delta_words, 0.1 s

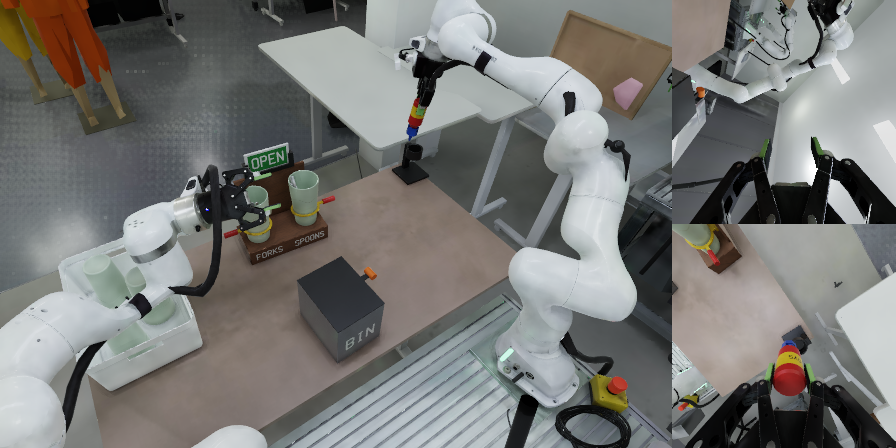R 272 687 1187, -13 99 -2, 4 2 100, 47. L -137 617 703, 96 -26 13, -28 -76 59, 62. Camera 982, 1 72 70, 100 -1 0

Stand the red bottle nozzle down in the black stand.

R right 9 down 9 away 13 tipaway 1 ccw 1 tipright 3 close 40 L close 1
